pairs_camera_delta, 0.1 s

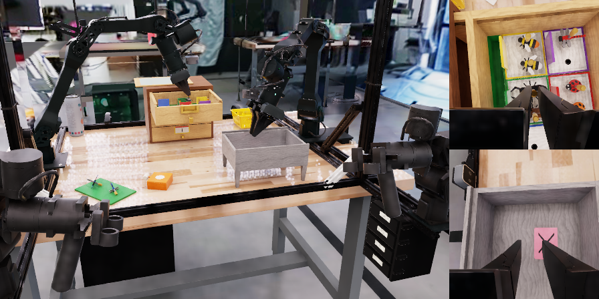R 86 -52 1161, -43 90 10, -23 -21 95, 18. L -126 -195 1349, 38 84 38, 15 35 -92, 7. Camera 503, 0 -93 -36

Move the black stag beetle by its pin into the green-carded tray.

R: position x=+0 y=+0 z=+0 grip=+1 | L: position x=+1 y=+1 z=+0 rotation rx=+0.0 ry=+0.0 rz=+0.1 grip=-2
